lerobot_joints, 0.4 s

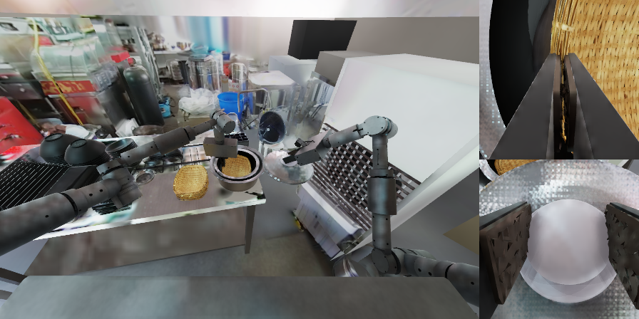R joints 126 -101 -64 -103 36 104 -35, 592 -209 222, 42 53 -74, 78 -63 0, 39. L joints 16 103 -55 -46 -41 88 -48, 694 79 90, 17 -2 -99, -10 -99 0, 1. Torso joints 222. Base. Camera 81 0 655, 75 0 -66, 0 -100 1
{"right_j1.pos": 126.2, "right_j2.pos": -100.7, "right_j3.pos": -64.5, "right_j4.pos": -103.3, "right_j5.pos": 35.6, "right_j6.pos": 103.9, "right_j7.pos": -35.0, "right_grip.pos": 50, "left_j1.pos": 15.8, "left_j2.pos": 102.6, "left_j3.pos": -55.4, "left_j4.pos": -46.2, "left_j5.pos": -41.5, "left_j6.pos": 88.3, "left_j7.pos": -47.7, "left_grip.pos": 1, "t1.pos": 221.8, "forward.pos": 0.0, "left.pos": 0.0, "turn_left.pos": 0.0}

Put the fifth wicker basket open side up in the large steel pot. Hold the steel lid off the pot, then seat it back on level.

{"right_j1.pos": 126.2, "right_j2.pos": -100.7, "right_j3.pos": -64.5, "right_j4.pos": -103.3, "right_j5.pos": 35.6, "right_j6.pos": 103.9, "right_j7.pos": -35.0, "right_grip.pos": 41, "left_j1.pos": 16.4, "left_j2.pos": 103.1, "left_j3.pos": -55.0, "left_j4.pos": -45.2, "left_j5.pos": -41.1, "left_j6.pos": 87.1, "left_j7.pos": -47.8, "left_grip.pos": 0, "t1.pos": 221.8, "forward.pos": 0.0, "left.pos": 0.0, "turn_left.pos": 0.0}
